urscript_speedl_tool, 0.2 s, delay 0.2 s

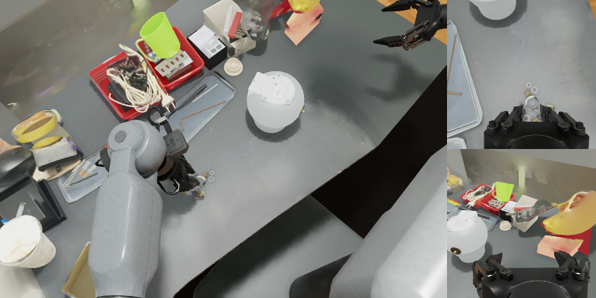R 352 753 598, -76 58 28, 33 -3 94, 89. L -68 928 295, 31 94 14, 43 0 -90, 30. Camera 973, 0 93 37, 100 0 0

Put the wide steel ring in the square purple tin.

speedl(in_tool([0.000, 0.000, 0.000, 0.00, 0.00, 0.00]), a=5) # right
rq_move(0) # right
speedl(in_tool([-0.016, 0.000, 0.027, 0.05, -0.03, -0.05]), a=5) # left
rq_move(171) # left
